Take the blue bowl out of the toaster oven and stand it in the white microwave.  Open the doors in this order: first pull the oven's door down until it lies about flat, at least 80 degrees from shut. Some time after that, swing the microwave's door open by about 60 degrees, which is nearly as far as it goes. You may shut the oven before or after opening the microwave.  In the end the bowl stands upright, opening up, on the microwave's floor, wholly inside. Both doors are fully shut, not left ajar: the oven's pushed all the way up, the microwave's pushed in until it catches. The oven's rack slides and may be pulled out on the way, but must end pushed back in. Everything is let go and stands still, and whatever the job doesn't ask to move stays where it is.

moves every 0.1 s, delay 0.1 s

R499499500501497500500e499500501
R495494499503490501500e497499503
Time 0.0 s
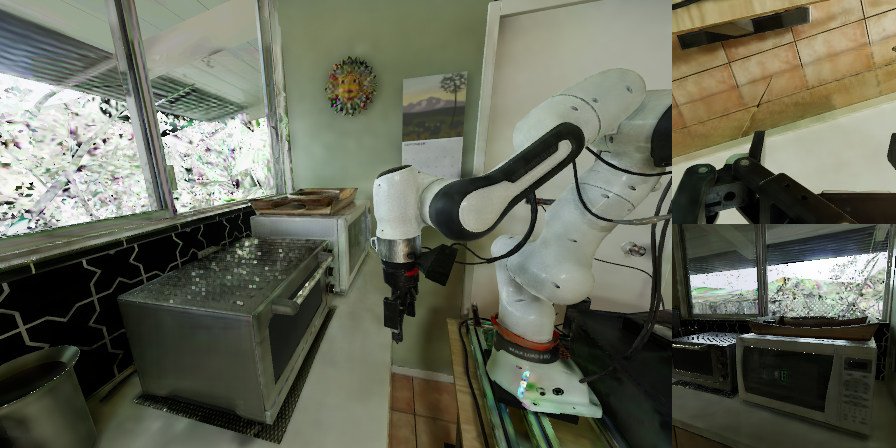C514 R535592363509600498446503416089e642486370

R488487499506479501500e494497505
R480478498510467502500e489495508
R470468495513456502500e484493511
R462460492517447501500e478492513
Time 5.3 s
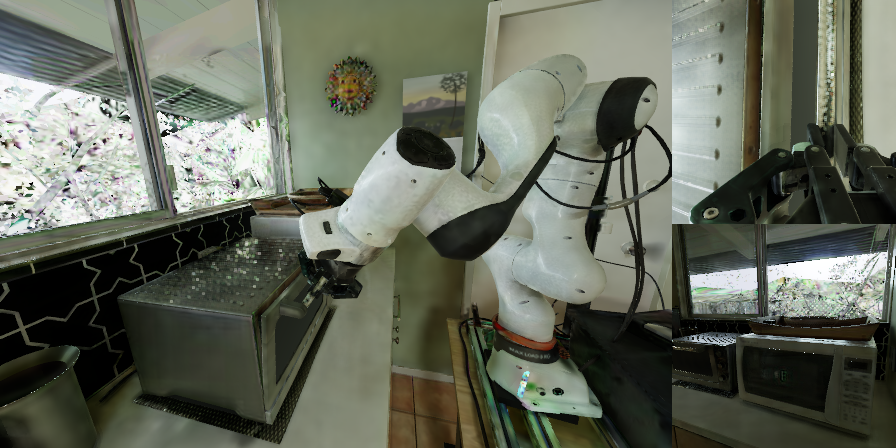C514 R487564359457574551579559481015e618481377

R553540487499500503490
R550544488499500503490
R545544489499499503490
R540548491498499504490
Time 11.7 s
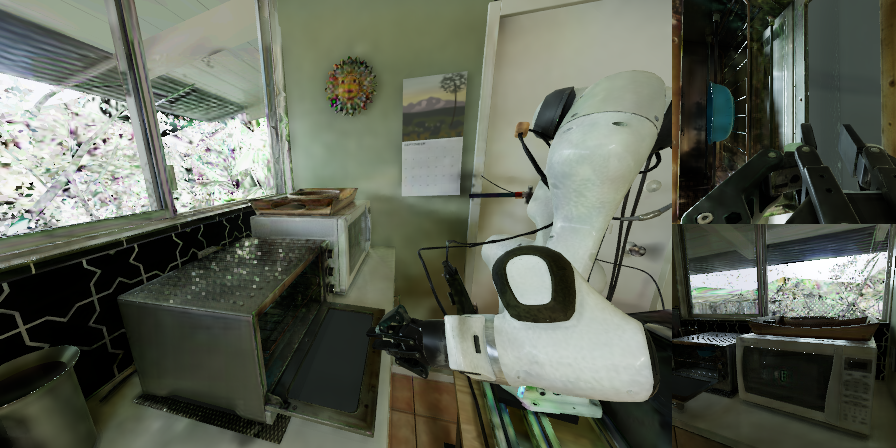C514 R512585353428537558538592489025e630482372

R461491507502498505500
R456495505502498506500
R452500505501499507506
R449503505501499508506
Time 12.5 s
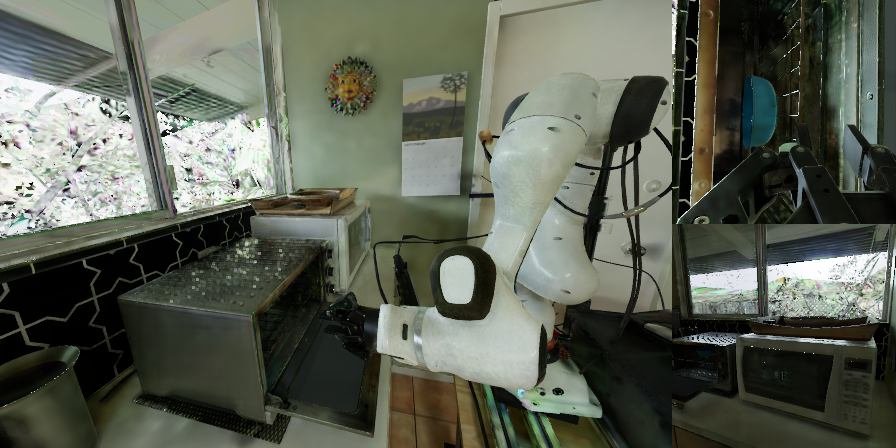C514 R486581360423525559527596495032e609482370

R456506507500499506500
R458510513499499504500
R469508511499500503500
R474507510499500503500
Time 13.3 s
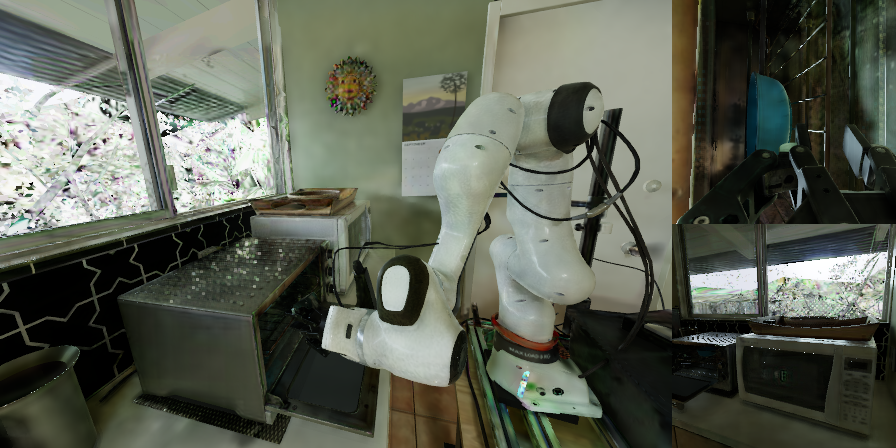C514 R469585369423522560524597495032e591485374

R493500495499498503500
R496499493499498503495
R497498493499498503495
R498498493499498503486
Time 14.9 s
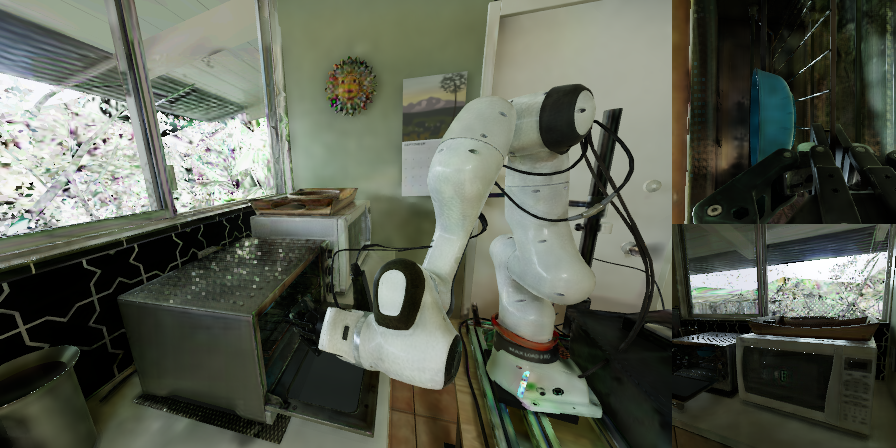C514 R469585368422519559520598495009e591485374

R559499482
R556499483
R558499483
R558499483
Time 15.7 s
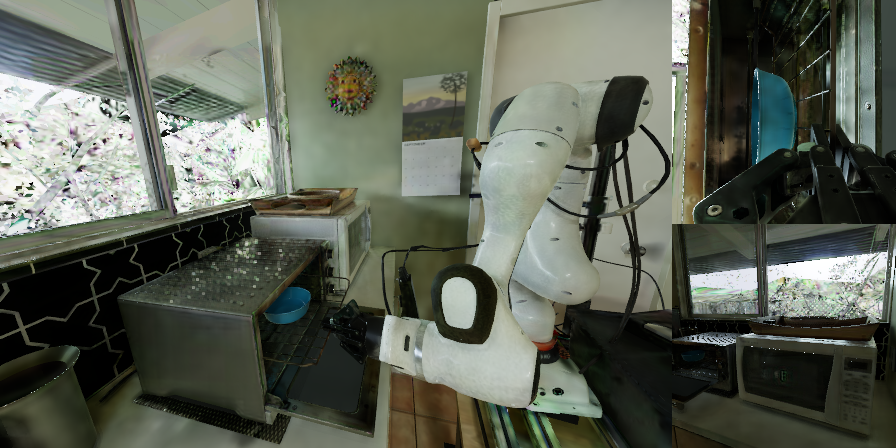C514 R491585362422519559520598495009e606482370

R541499487
R530499490
R521499492
R514499494499499498522
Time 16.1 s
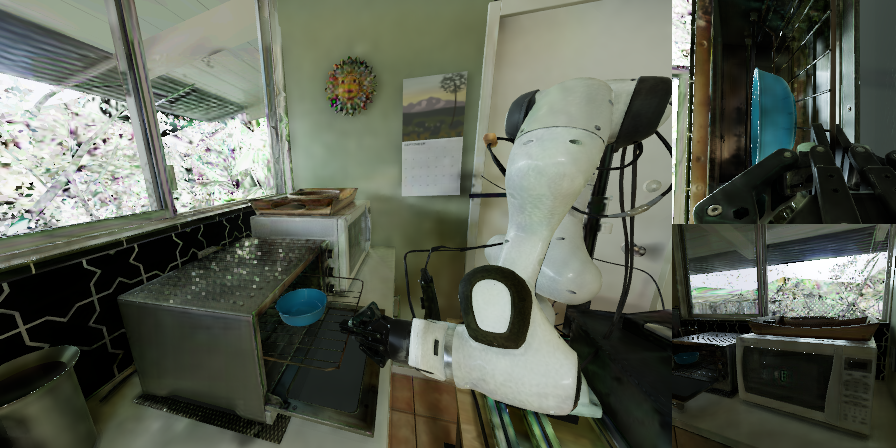C514 R500585360422519559520598495009e613481369

R510499495499499498522
R511499495499499498521
R512499498499500498511
R521495496
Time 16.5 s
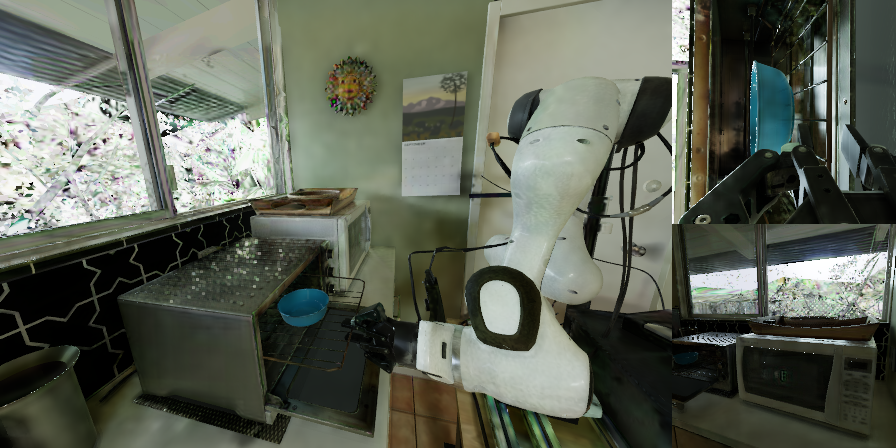C514 R501585358421520558521598495030e615481369

R530493493
R535486492500501496500
R536478494501500495500
R529465505500500489500
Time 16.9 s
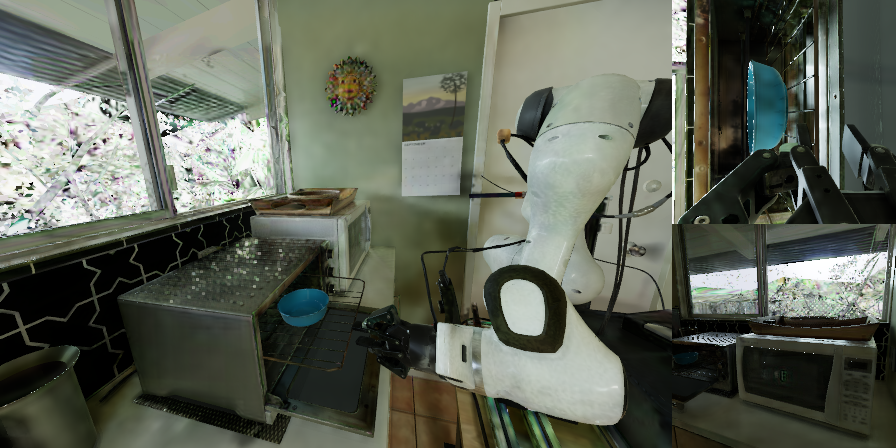C514 R509584353422523558523597493031e624482371

R523455514498500484500
R518447522496500481500
R517443523495499480500
R514459518496498485500
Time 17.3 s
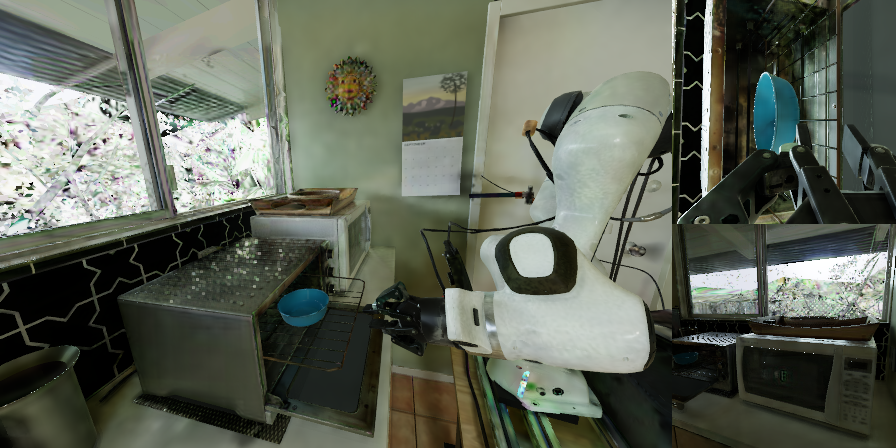C514 R513571356428536559538592490031e641485378

R512478511497497491500
R509495507498498494500
R507506506499499495500
R504508505499499495500
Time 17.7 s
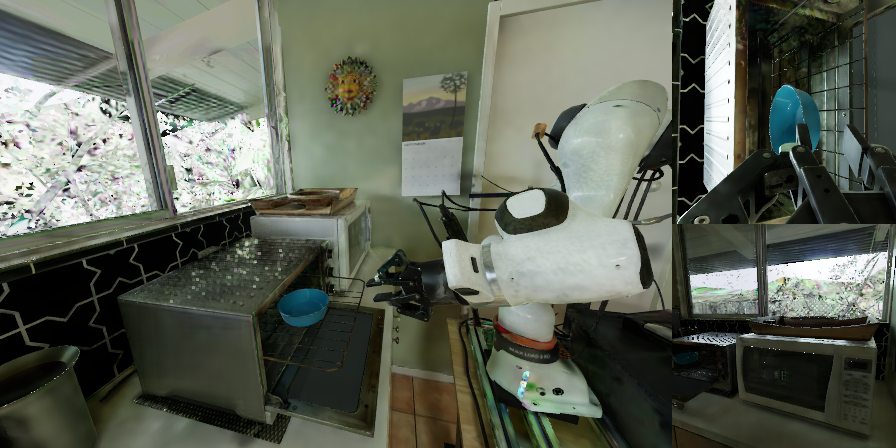C514 R515563358428540557542590489031e651489385

R503507504499499496500
R502504503499500497500
R502500502
R501499501
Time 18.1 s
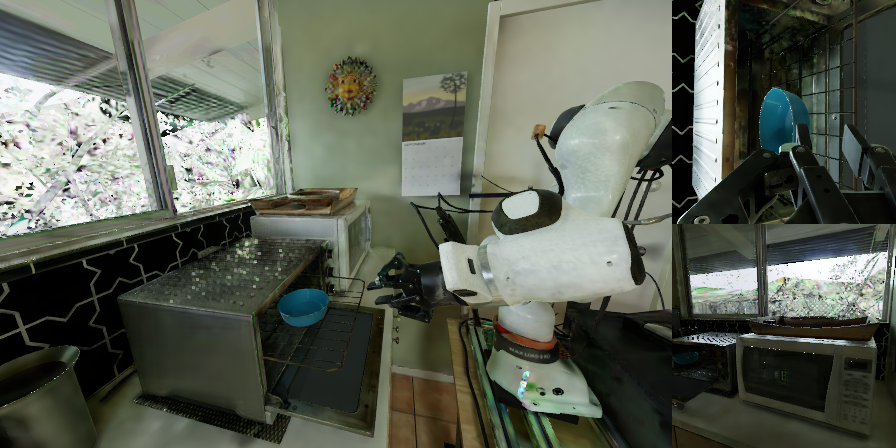C514 R516565359430544556546588488031e652489386

hold
hold
hold
hold
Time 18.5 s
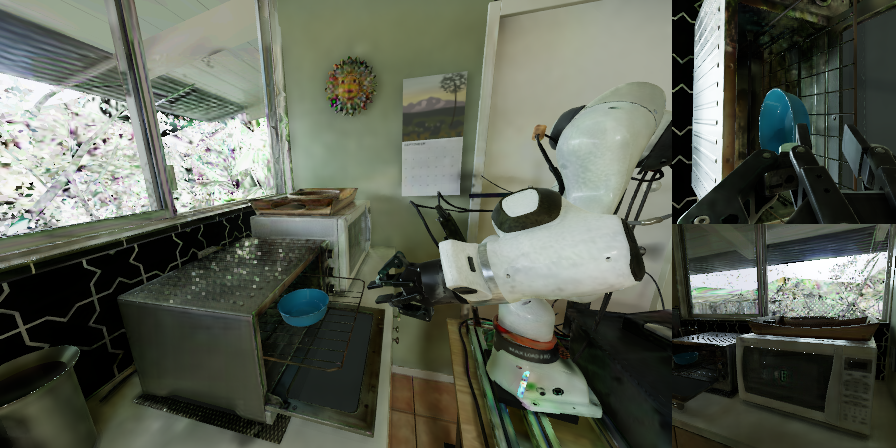C514 R516565359430544556546588488031e652489386

hold
R498500503501500500500e499499499
R494499513503501499500e497498498
R488498529507502498500e494497496
R480497548511503497500e489495493
R473495569516505495500e485492489
R471496588520506493500e480490486
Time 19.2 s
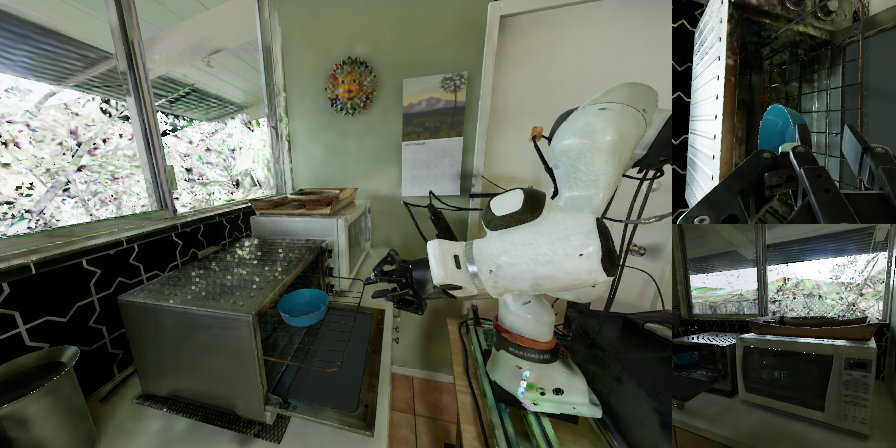C514 R514565367432543560548587492031e651489386

R472499602523507490500e474488484
R477502614525508487500e469487485
R486505623525509484500e466487487
R496508630526509481500e465487490
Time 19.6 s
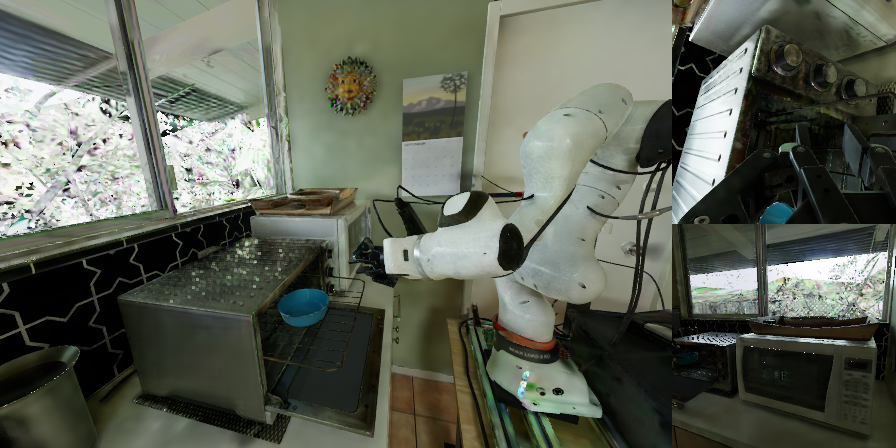C514 R508564402443534575558581508031e647487383

R508510633526509479500e465488493
R521512634525509476500e466489495
R534515631524508474500e467490498
R545516624522508473500e469492501
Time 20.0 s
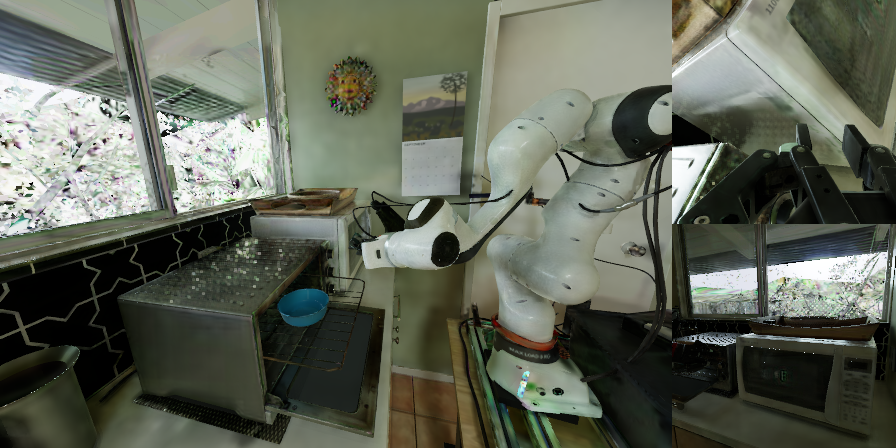C514 R514568442459526587576562518031e640484381

R554518615520507472500e472493503
R560519603517507472500e475494505
R563518591515506473500e477495506
R563517578512505475500e480496506
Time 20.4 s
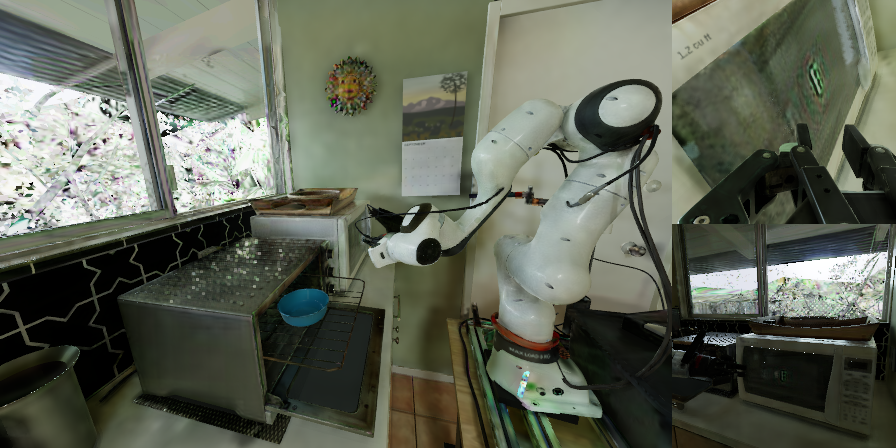C514 R531573471472520594590538519031e635483382

R559515565510504478500e483496506
R551513552508503481500e485497506
R540510539506501485500e487497505
R525507526505500489500e488498504
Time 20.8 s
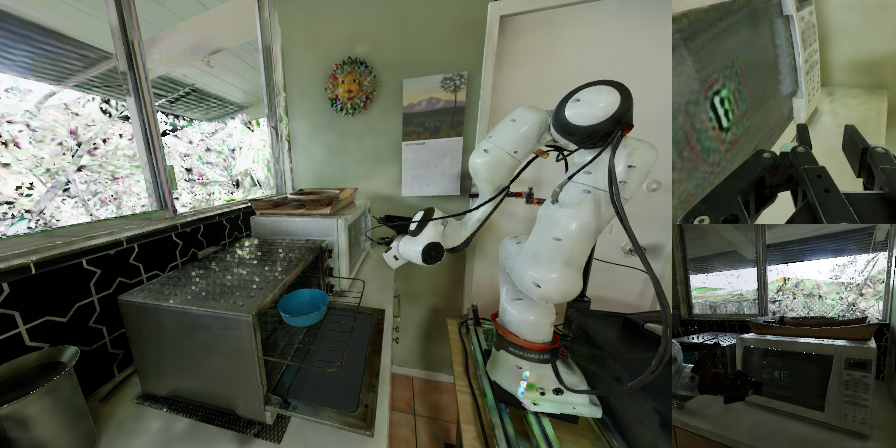C514 R551578491482517597598514515031e632482383

R512503516504499493500e490498503
R503501510503498496500
R499499507502498498500
R499498507502498499500
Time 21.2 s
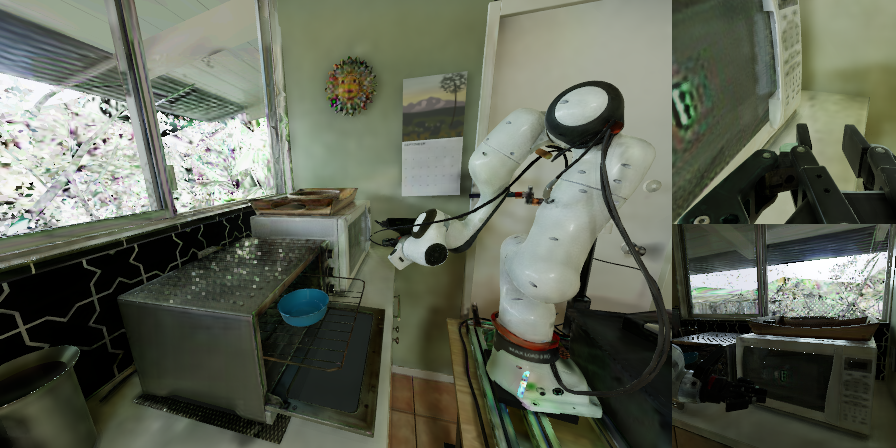C514 R554579494484517597598509515031e631482384

R499497507
R499497507
R499498507
R499499505
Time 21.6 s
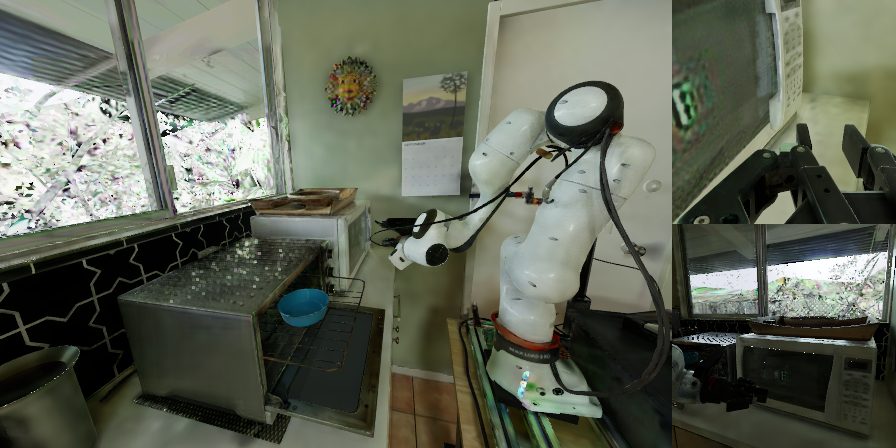C514 R555579494483516597598508516031e631482384

R498500504
R497500503
R497500502
R498500501
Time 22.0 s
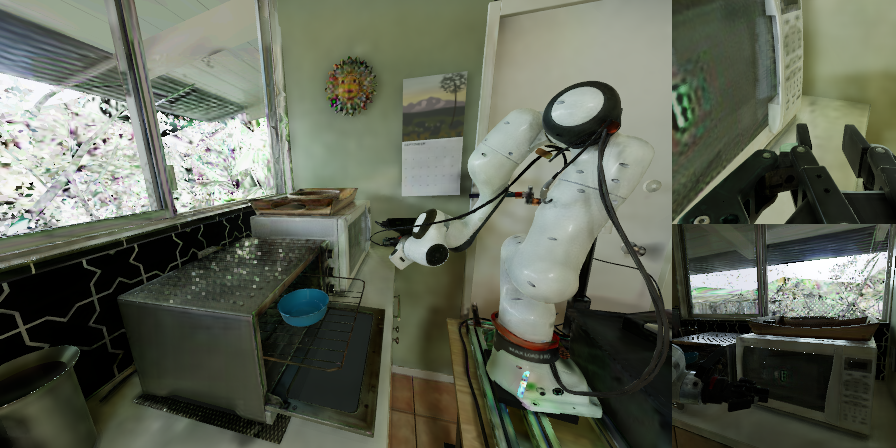C514 R555579495483515597598507516031e630482384

R498501500
hold
hold
hold
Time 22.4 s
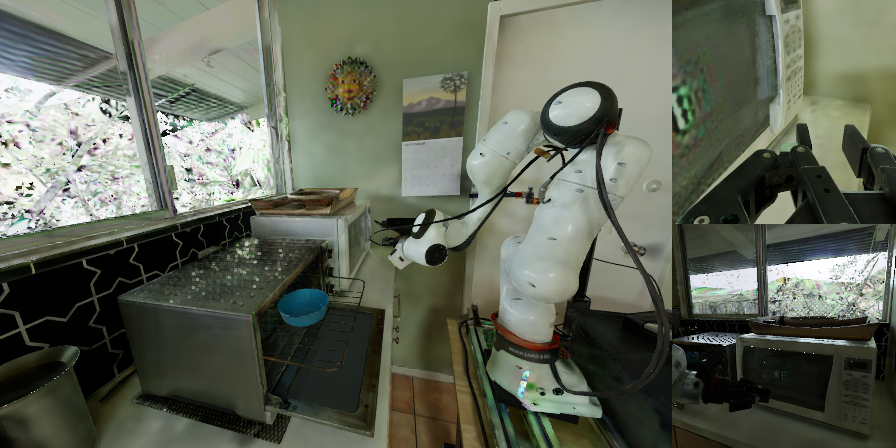C514 R554579496483516597598508516031e629482385

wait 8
R497499504e495499503
R491500519500500501500e480498511
R483502541500500502500e459497524
R475508564499499502500e434499537
R471516584499499501500e413504548
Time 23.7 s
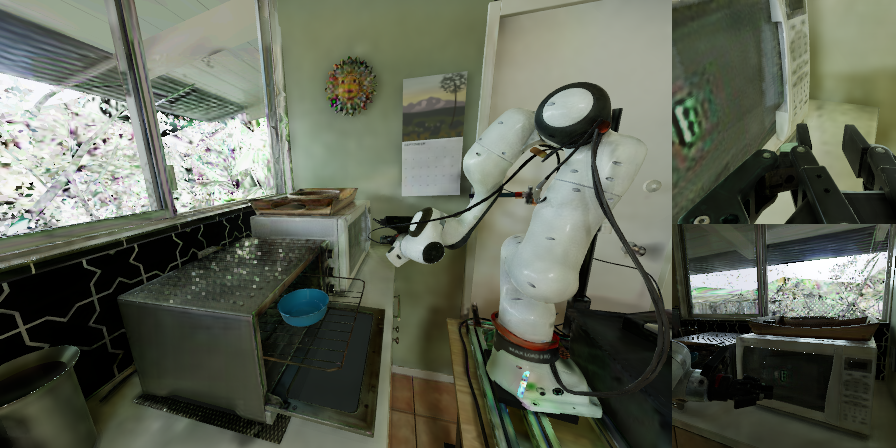C514 R551577500481515597598510518031e625481387

R468524593500498499500e401512554
R468531593500498498500e399521555
R470535580499497497500e409526550
R474530560499498497500e429525538
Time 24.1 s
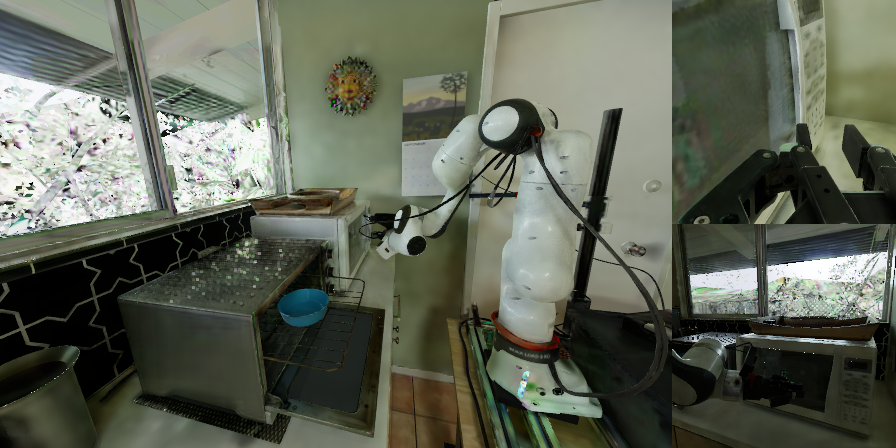C514 R544581526479515597597511520031e603484399

R481518537500498497500e453519522
R487508520
R493501509
R497497505
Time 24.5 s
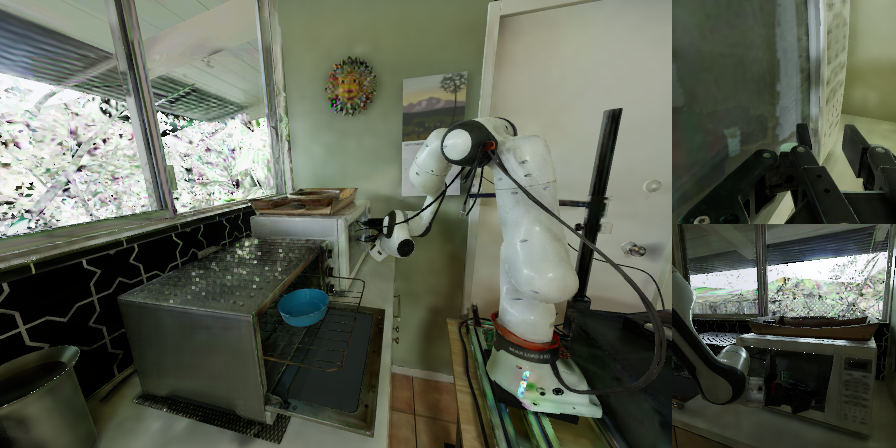C514 R539587534478516596597508521031e590488406

R499496503
R500496502
R500497501
hold
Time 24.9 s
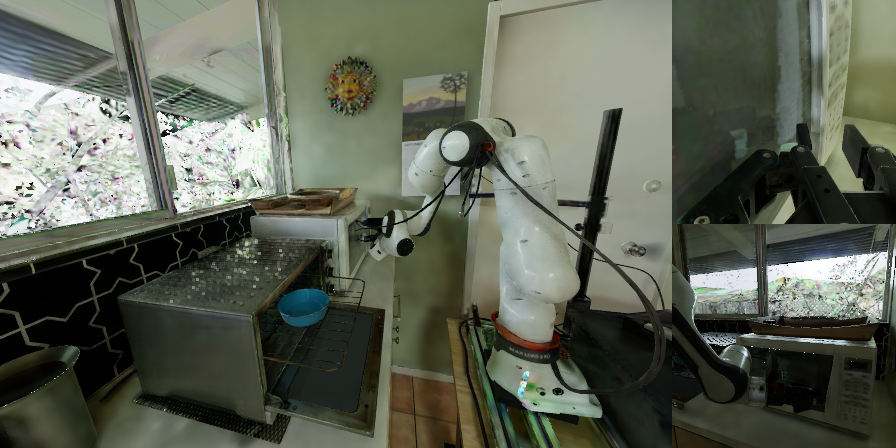C514 R539586535478515596597508521031e590488406

hold
hold
hold
hold
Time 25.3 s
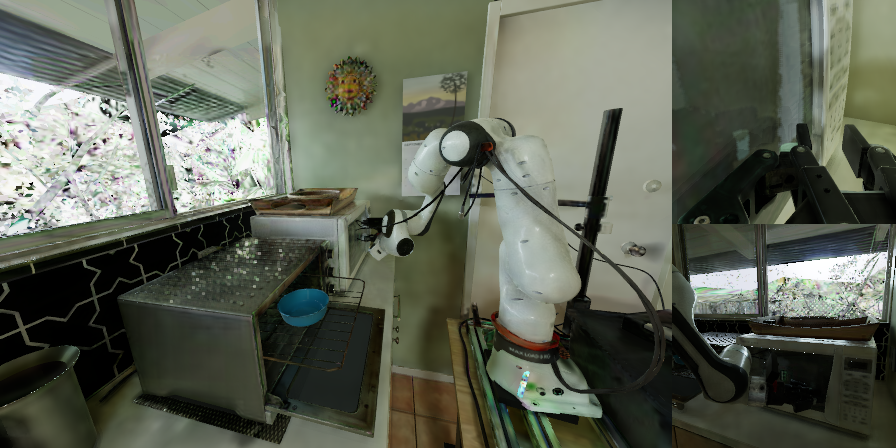C514 R539586535477515596597508521031e589488406

R502501506
R503501511
R504502517
R504503521
R504504522
R503505522
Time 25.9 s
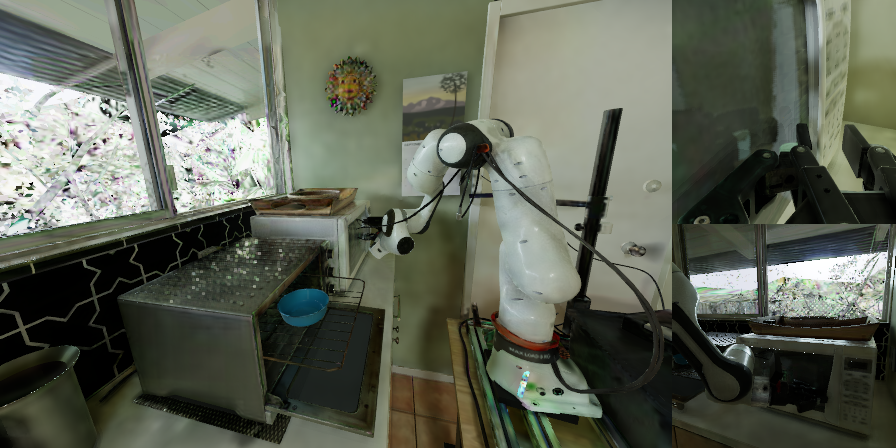C514 R540585539477515596597509522031e588489407

R503505520
R502505518
R502505514
R502504512
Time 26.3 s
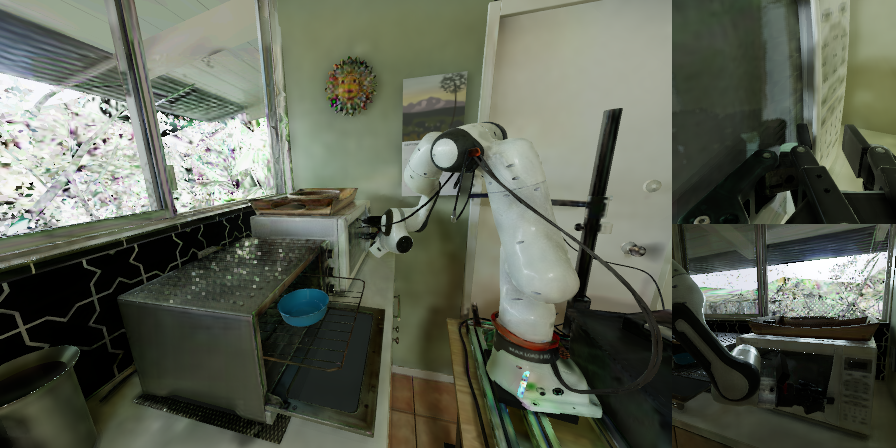C514 R540586544477515596597508522031e585491409

R502504509500501500494
R502503508500501500494
R500502506500501500484
R499501505500501500488
